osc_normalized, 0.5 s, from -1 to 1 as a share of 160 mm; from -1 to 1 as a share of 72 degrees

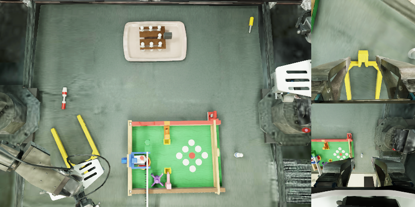R 0 -297 338, -1 0 -100, 0 -100 0, 35. L -189 197 63, -4 -2 -100, -47 88 0, 46. Camera -116 -4 858, 18 -2 -98, 0 -100 2

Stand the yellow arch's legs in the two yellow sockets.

[0.000, 0.000, 0.000, 0.000, 0.000, 0.000, -0.41, 0.088, 0.037, -0.010, 0.001, -0.001, 0.008, -0.84]
